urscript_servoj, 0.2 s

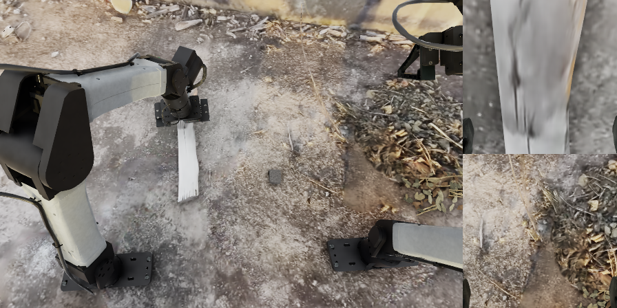R joints -13 76 99 -84 -6 -11, 275 -350 324, 49 1 -87, 0 -100 -1, 98. L joints -27 116 85 -46 -8 -30, 393 137 51, 25 2 -97, 8 -100 0, 98. Camera -22 23 617, 46 -2 -89, -6 -100 -1
servoj([-0.2189, 1.3339, 1.7317, -1.4636, -0.1125, -0.1836]) # right
rq_move(0) # right
servoj([-0.4714, 2.0317, 1.4786, -0.8039, -0.1361, -0.5320]) # left
rq_move(0) # left

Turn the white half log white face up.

servoj([-0.4647, 2.0507, 1.4377, -0.7500, -0.1328, -0.5254]) # left
